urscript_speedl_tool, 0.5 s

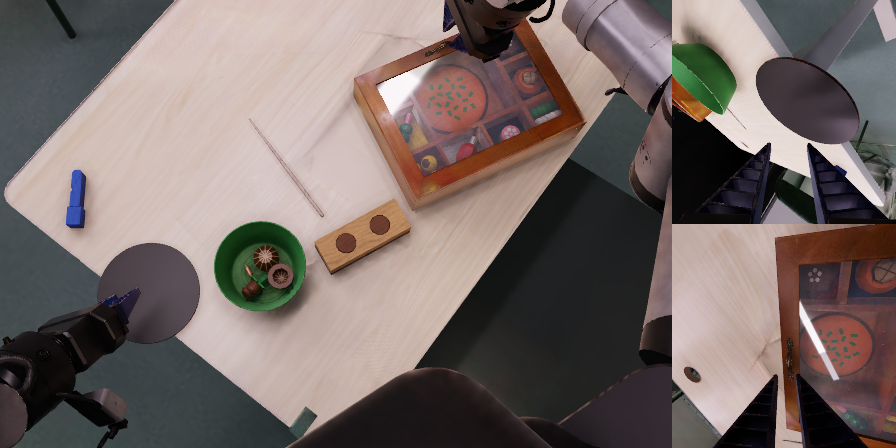R 156 1002 540, -12 97 23, 40 26 -88, 20. L -271 1046 191, 37 74 56, -84 53 -13, 38. Camera 1105, 0 96 27, 100 0 0

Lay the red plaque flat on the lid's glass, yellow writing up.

speedl(in_tool([0.000, 0.000, 0.000, 0.00, 0.00, 0.00]), a=5) # right
rq_move(206) # right
speedl(in_tool([0.084, 0.058, -0.044, 0.55, -0.39, -1.07]), a=5) # left
rq_move(165) # left
